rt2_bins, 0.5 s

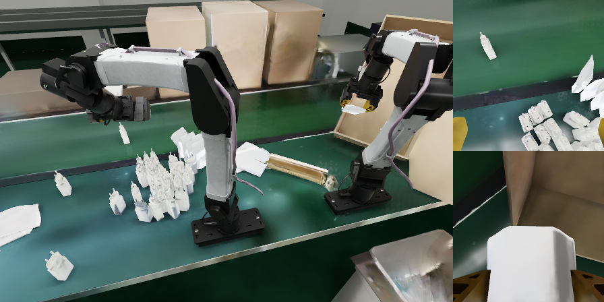R 251 -317 189, 22 -5 -97, -56 -82 -9, 54. L 265 442 263, 72 -14 -68, -18 -98 1, 94. Camera -361 305 613, 74 -19 -65, -24 -97 0

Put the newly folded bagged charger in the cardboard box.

0 116 79 128 129 144 98 219 128 128 128 128 128 128 0
